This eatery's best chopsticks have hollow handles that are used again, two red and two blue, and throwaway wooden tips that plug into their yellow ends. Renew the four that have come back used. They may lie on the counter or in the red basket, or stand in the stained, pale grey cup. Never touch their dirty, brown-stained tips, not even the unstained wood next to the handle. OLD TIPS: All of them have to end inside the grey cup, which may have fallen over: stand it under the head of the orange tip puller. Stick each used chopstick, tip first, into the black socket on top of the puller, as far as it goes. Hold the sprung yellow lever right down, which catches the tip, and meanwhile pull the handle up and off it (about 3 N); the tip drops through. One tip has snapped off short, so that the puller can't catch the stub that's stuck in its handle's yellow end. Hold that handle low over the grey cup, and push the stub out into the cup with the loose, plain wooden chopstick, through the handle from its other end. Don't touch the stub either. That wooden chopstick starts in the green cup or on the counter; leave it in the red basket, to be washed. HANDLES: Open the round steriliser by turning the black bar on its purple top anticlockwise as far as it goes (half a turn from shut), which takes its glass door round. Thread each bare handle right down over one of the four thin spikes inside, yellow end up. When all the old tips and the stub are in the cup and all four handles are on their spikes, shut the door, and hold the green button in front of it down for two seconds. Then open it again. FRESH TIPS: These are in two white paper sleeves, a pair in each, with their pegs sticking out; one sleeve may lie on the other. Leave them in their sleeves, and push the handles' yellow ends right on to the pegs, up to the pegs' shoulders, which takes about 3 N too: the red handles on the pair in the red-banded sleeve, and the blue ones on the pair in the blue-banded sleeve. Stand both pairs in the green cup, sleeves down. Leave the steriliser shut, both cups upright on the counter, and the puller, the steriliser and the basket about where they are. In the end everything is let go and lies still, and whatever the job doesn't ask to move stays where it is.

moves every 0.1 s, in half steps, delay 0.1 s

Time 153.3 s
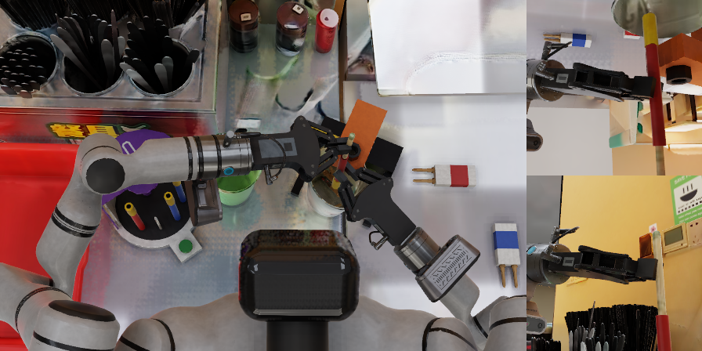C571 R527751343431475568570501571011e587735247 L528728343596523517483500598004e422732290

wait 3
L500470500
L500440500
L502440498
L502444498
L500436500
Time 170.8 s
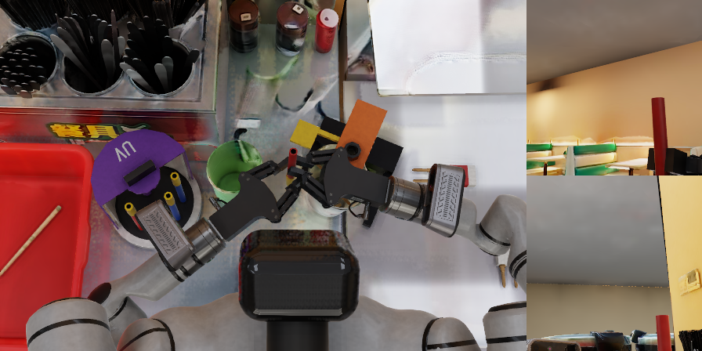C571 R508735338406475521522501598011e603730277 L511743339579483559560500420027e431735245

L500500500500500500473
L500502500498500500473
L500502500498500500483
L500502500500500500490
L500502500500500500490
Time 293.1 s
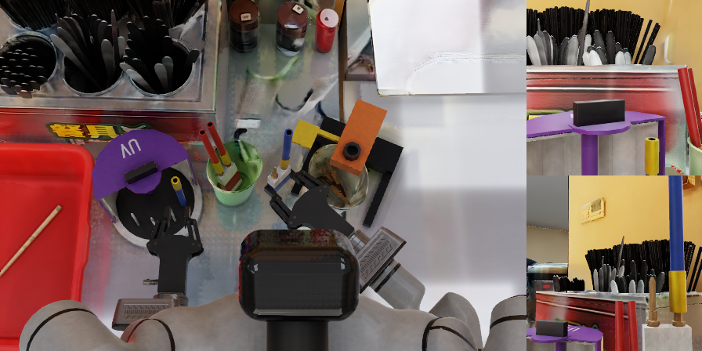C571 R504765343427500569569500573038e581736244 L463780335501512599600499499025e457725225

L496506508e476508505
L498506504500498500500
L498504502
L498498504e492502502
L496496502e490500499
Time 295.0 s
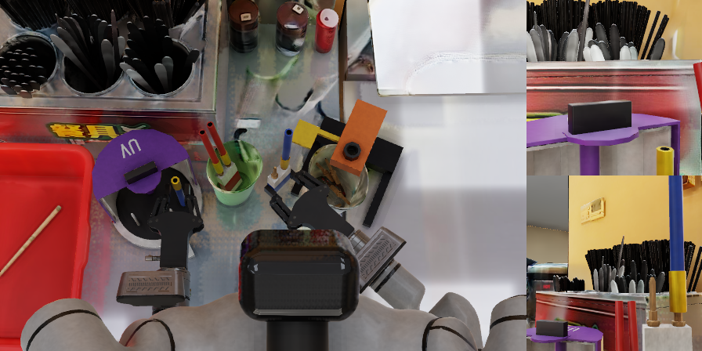C571 R504765343427500569569500573038e581736244 L462781345499512599600500501021e453730230

L500502500500500500485
L500502500500500500490
L500502500500500500490
L500502500500500500490
L500488500
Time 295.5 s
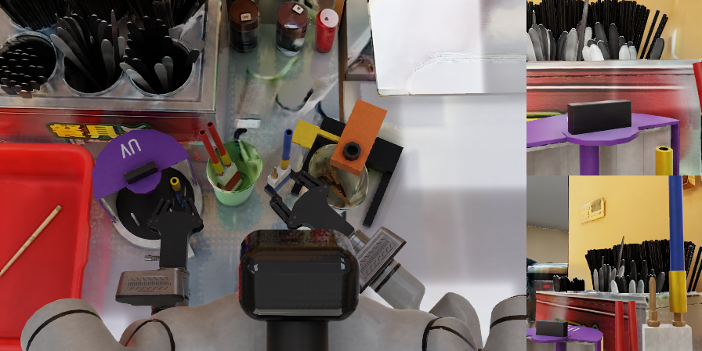C571 R504765343427500569569500573038e581736244 L462781345500512599600500500011e453730229

L500476500
L504454500
L506440498
L504442496
L502456496
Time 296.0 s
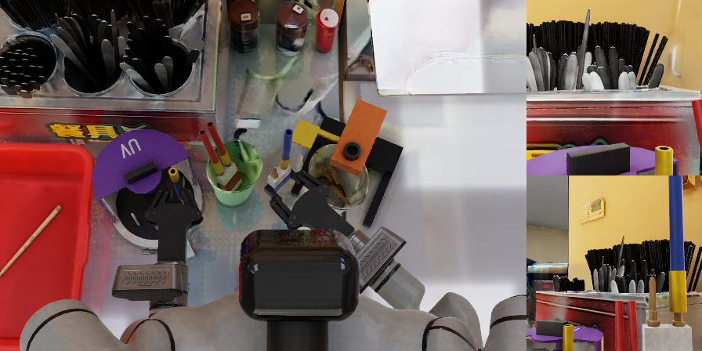C571 R504765343427500569569500573038e581736244 L463768345499511599600500501011e453724223

L502462496e491480480
L504460496e491480482
L511438477496508494490
L520416457495518490490
L524418465495528486490
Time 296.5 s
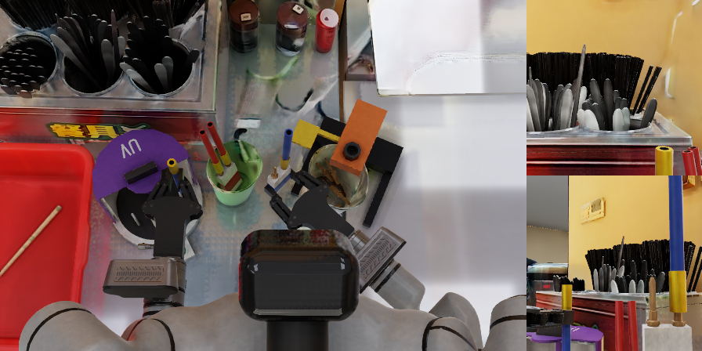C571 R504765343427500569569500573038e581736244 L465754343504512599600497497011e449718218

L529430483497534482490
L540432500505534482490
L550434507511534485490
L532464504495518448490
L510488501475502411490
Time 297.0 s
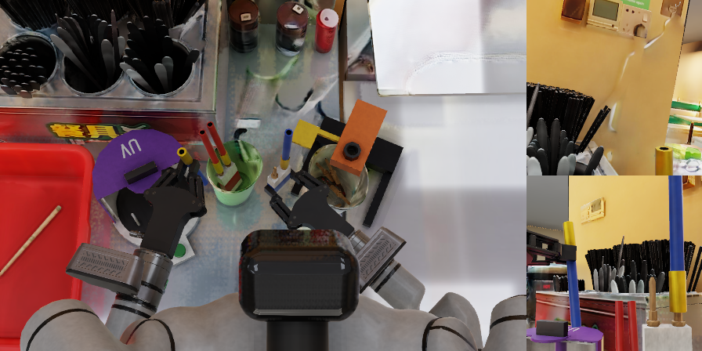C571 R504765343427500569569500573038e581736244 L473735341532505595591470471011e426709218

L502504500465496398490e479500511
L502502500465494398490e485502511
L502500500465494400490
L500498500465494398490
L500498500467494398490
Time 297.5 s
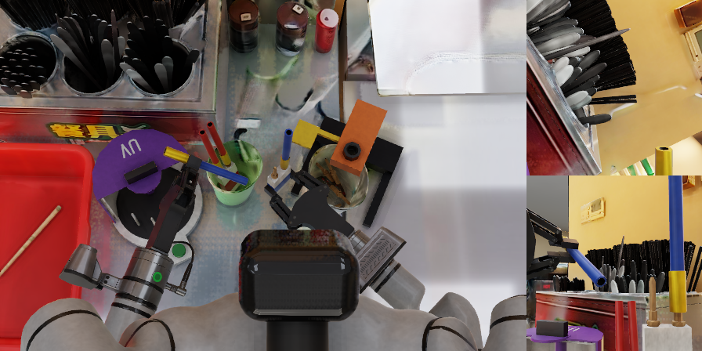C571 R504765343427500569569500573038e581736244 L473736340532506595534406495011e419710222

L502500500467496398490
L502502502465496398490e477502521
L502502502465496400490e481500517
L500500500465494400490
L500498500467494400490
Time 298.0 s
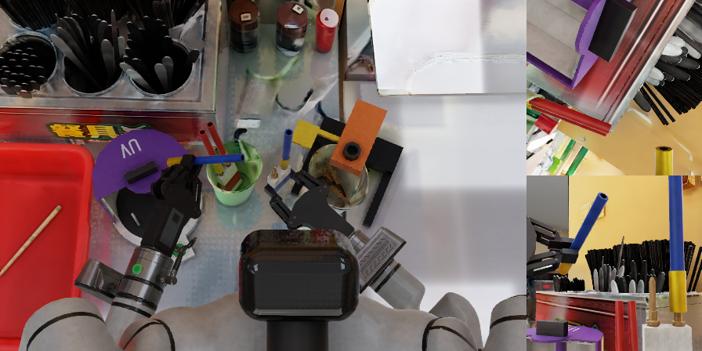C571 R504765343427500569569500573038e581736244 L473736341532506595442422524011e411710228

L502498500467494400490
L502500500467496400490
L522480499487510439490e479498527
L542460500509522478490e478498531
L558454497514528491490
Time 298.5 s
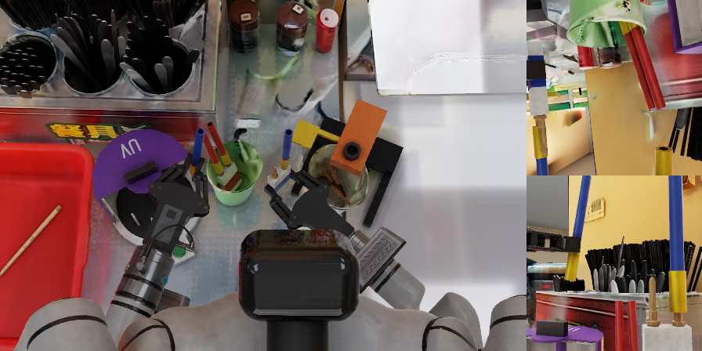C571 R504765343427500569569500573038e581736244 L477732340539500592408490538011e404711238

L564456493514530491490
L568460496511526491490
L568464501506520492490e511528519
L560470503502514492490e520530505
L556490505500512492490
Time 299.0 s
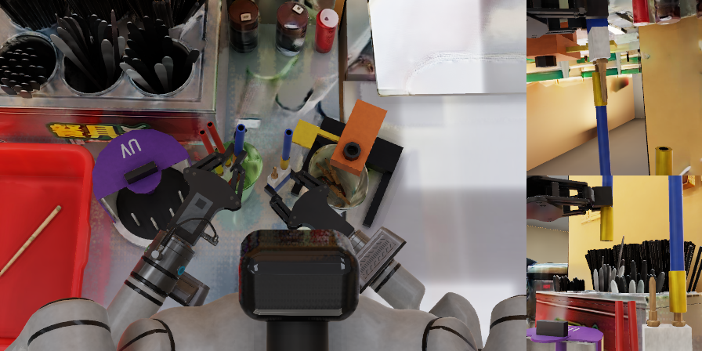C571 R504765343427500569569500573038e581736244 L492723340555490583416493554011e402714246

L554504509498510492490
L548508508498510492490
L534504506498506494490
L518512503e514516503
L508520502
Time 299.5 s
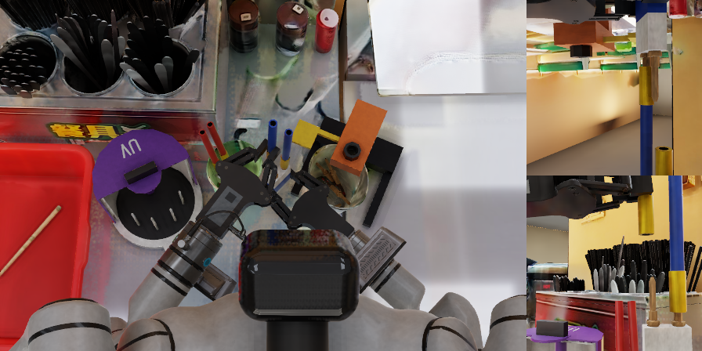C571 R504765343427500569569500573038e581736244 L502724341560488579420498560011e406722250

L504522500500502500490
L504514500
L502510500
L502512500e506504496
L504510500500500498490e508506494
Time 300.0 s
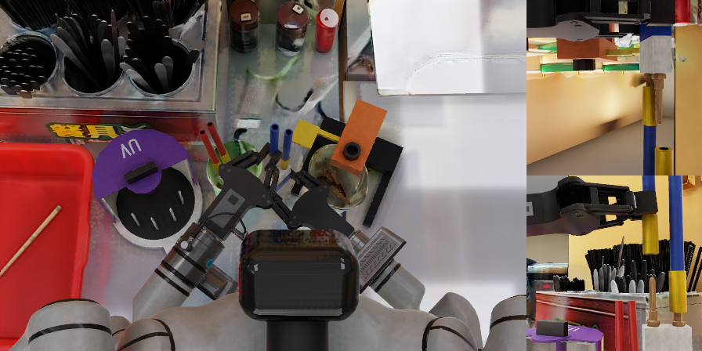C571 R504765343427500569569500573038e581736244 L503729341561488578421499561011e407723252

L502512500
L502510500
L504506500
L504500500
hold
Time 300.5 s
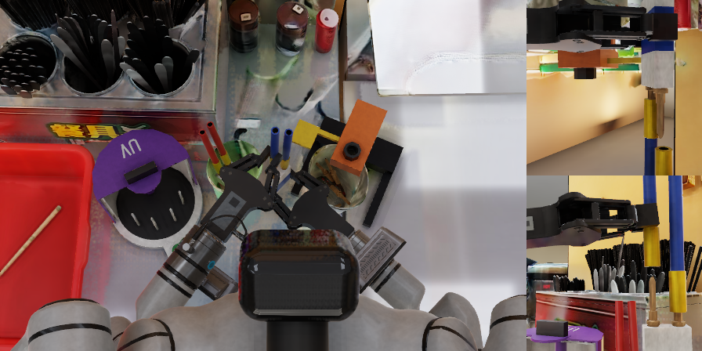C571 R504765343427500569569500573038e581736244 L503731342560488579421499561011e408724252

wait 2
L502502496498502498490
L504506494
L502508494
L502506498
L500506500
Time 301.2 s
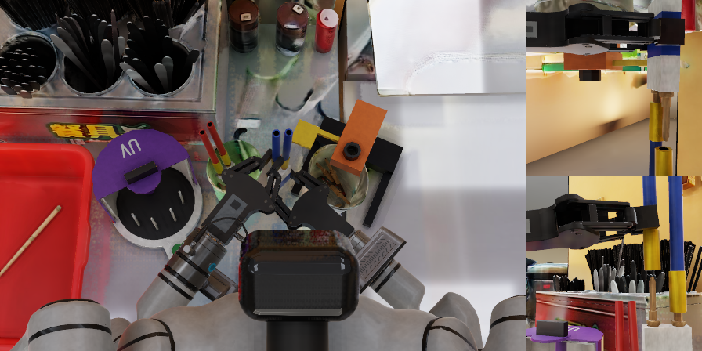C571 R504765343427500569569500573038e581736244 L503732341561488578421501561011e408724252

L500508500
L500508500e509504490
L502506500e509504486
L500508500
L500510500
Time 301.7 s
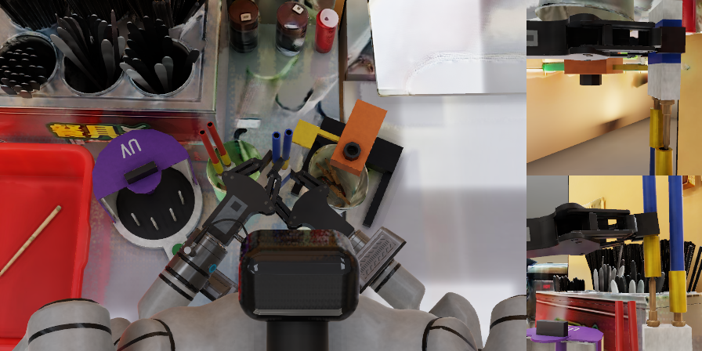C571 R504765343427500569569500573038e581736244 L504733341561488578421501561011e409725251

L500514500
L502512500
L502510500
L502510500
L502510498
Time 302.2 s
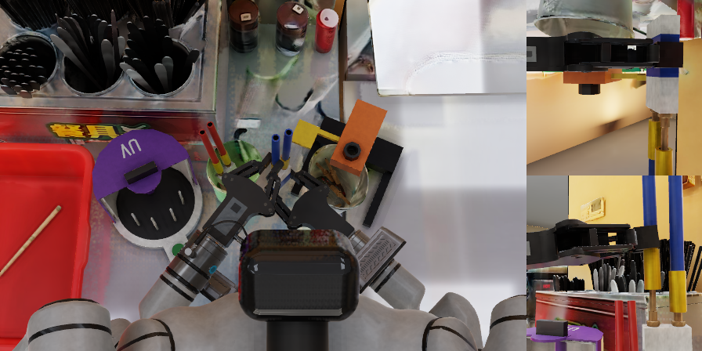C571 R504765343427500569569500573038e581736244 L503736341561488579421501561011e410725252

L502510498e508504492
L502514498e509504490
L500516500
L500518500
L502520500
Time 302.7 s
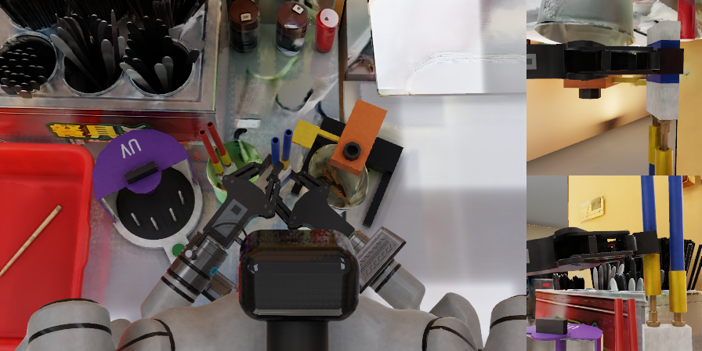C571 R504765343427500569569500573038e581736244 L503738341561487578421501561011e411726251

L502518498
L500516498
L500516500
L502518500
L502512500e509504490
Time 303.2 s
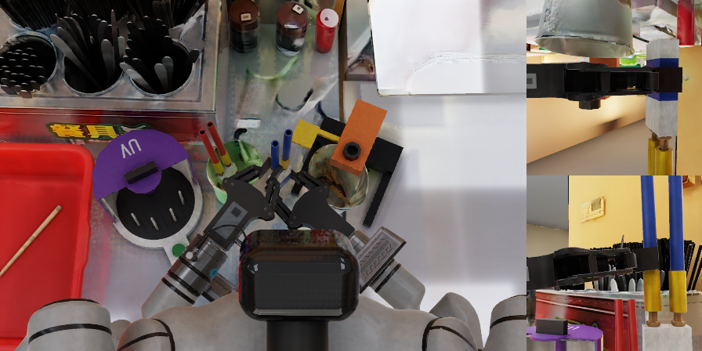C571 R504765343427500569569500573038e581736244 L503741341561487578421500561011e411727252

L502508498e507502488
L502510498
L502510498
L502510498
L502510498
L502510498
L502508498
R498500500500500500514 L502508498
R500500500500500500513 L502508498
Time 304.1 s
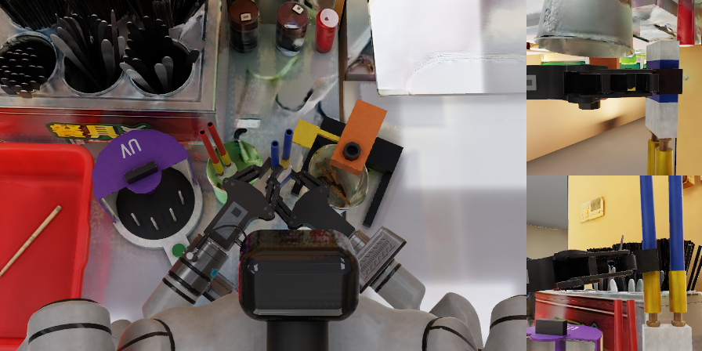C571 R504765343427500569569500573038e581736244 L503741341561487578421501561011e412727251

R500500500500500500511 L502508498
R504510502
R504510502
R504510502
R506512502
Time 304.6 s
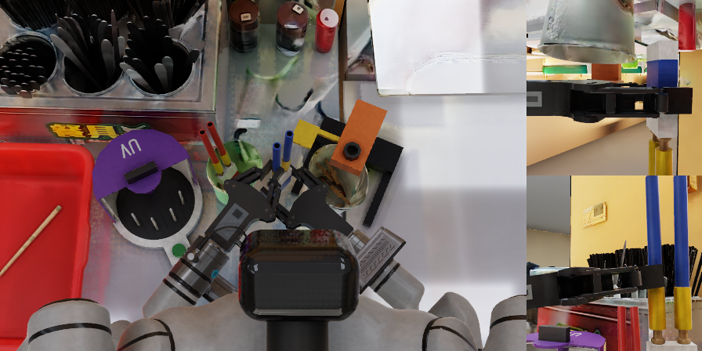C571 R503763343427498568568500573049e581735243 L504742341561488578421501562011e412727251

R523488487
R537462472
R550458461494502494500
R554468457492502492500
R544460464494502492500
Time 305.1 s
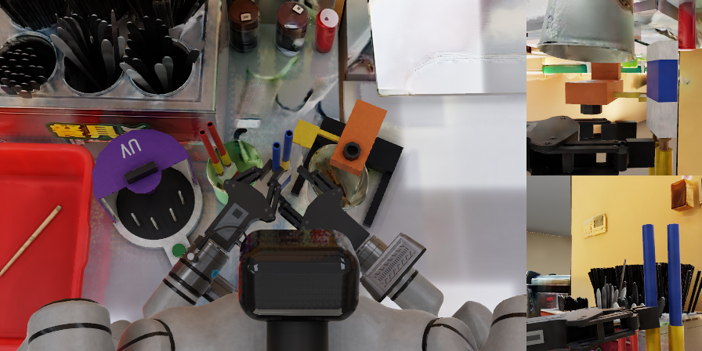C571 R509753337427498568568500573049e588729237 L504742341561488578421501561011e412727251

R533450476494502494500
R519440489496502494500
R510440499494502494500
R489460519496502494500
R476484531498502494500e520518541
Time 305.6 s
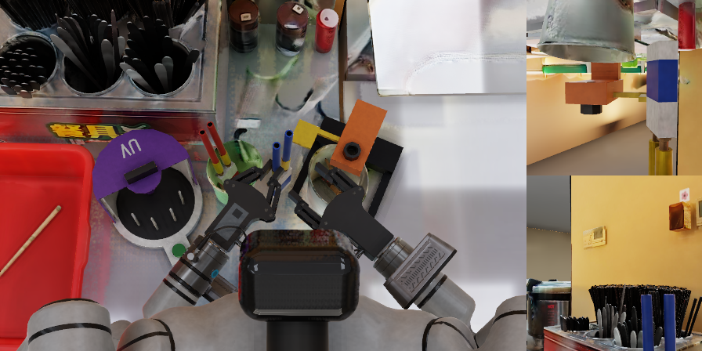C571 R512736333427501568568501573049e598719232 L504742341561488578421501561011e412727251

R476494533
R478496529
R483506527
R487508523
R489510519
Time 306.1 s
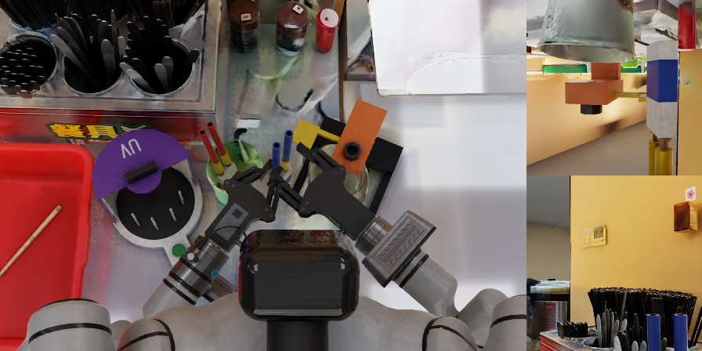C571 R506733339427502568568500573049e601724241 L504742341561488578421501561011e412727251

R491510518
R495510516
R495510516
R495512516
R495510516
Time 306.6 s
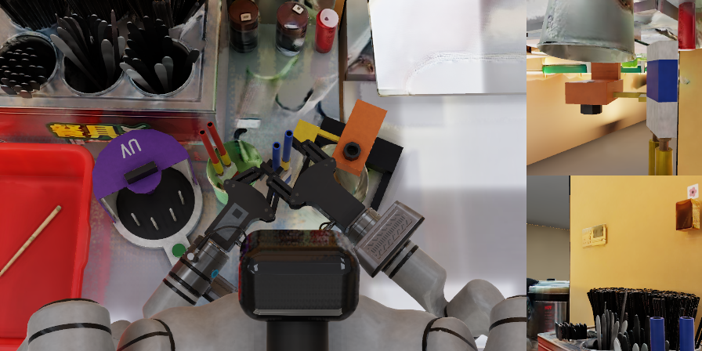C571 R503733342427502568568500573049e601727246 L504742341561488578421501561011e412727251

R499510510498502498495
R504510506498502498495
R506510506
R506510506
R506510504
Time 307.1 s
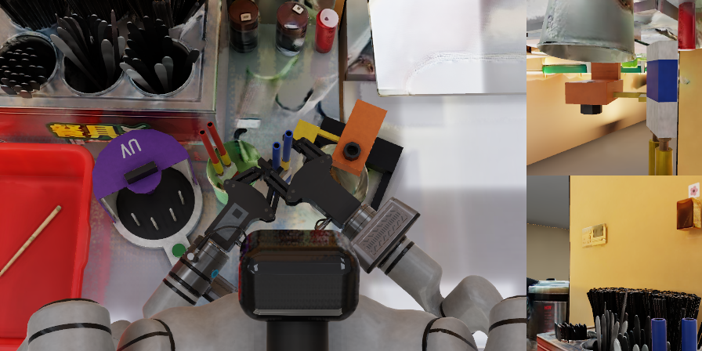C571 R502733343427502568568499573045e600728248 L504742341561488578421501561011e412727251

R506510504
R506510504498502498495
R506510504498502498495
R508510504498502498495
R508510504498502498495
R506508504498502498495
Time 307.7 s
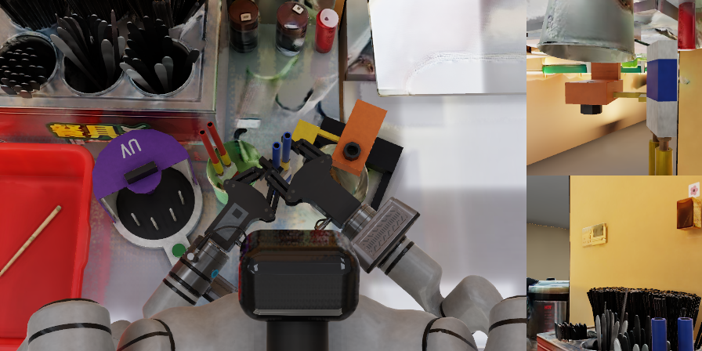C571 R502733343427502568568500573039e600728248 L504742341561488578421501561011e412727251

R506508504498502498495
R504508504498502498495
R504508504498502498495
R504506502500500498495
R504506502500500498495
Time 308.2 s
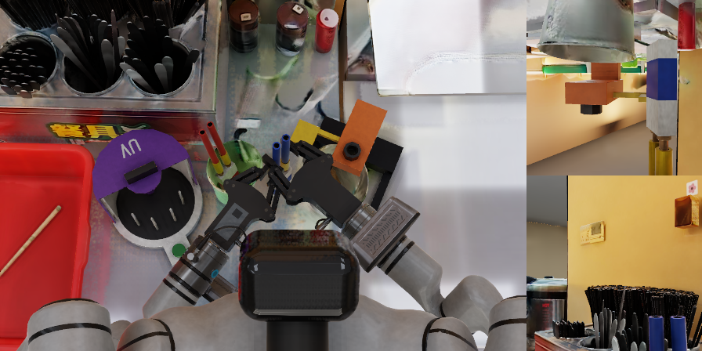C571 R502733343427503569569499573031e601728248 L504742341561488578421501561011e412727251

R504506502498502498495
R504506504498502500495
R504506504500502500495
R504506504500502498495
R504506504498502498495
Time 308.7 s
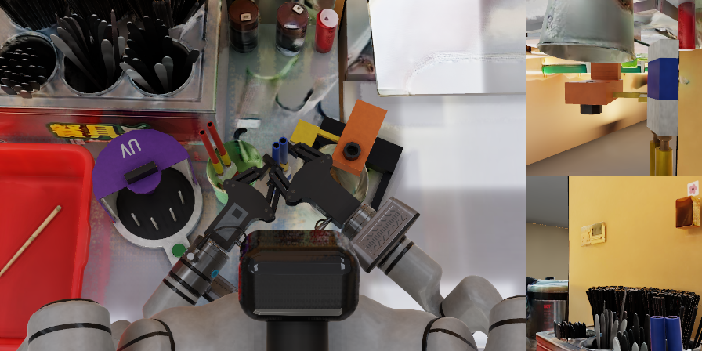C571 R502733343427503569569500573027e600728248 L504742341561488578421501561011e412727251

R506506504498502498508
R506506504
R506508504
R506508504
R506506504
R504506504
R504506504
R506508504
R506508504
R504506504
R504506504
R506506504
R506506504
R506506504
R504506504
R504506504
R504506504
R504506504
R504506504
R504506504
R504506504
R504506502
R504506502
R504504502
R504504502
R504504502 L500500500500500500516
R504504502 L500500500500500500516
